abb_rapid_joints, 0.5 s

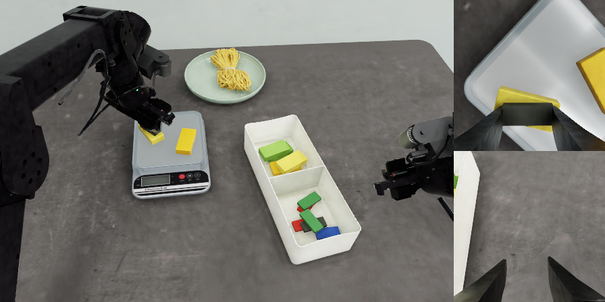R joints -2 57 30 -19 -10 -10, 291 -294 100, 67 12 -73, 18 -98 0, 36. L joints -17 131 120 -65 6 26, 475 130 70, 16 -16 -97, -70 -71 0, 42. Camera -73 29 609, 65 -6 -76, -10 -100 0
T_ROB_R: MoveAbsJ [-2.2,56.8,30.4,-18.5,-9.6,-9.8], vmax, fine, tool0;
T_ROB_R: g_MoveTo 35.9;
T_ROB_L: MoveAbsJ [-17.5,131.2,120.4,-64.5,5.8,26.0], vmax, fine, tool0;
T_ROB_L: g_MoveTo 41.6;

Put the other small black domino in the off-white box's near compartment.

T_ROB_R: g_MoveTo 36.3;
T_ROB_L: MoveAbsJ [-18.6,130.3,123.9,-68.7,5.5,24.9], vmax, fine, tool0;
T_ROB_L: g_MoveTo 0.0;
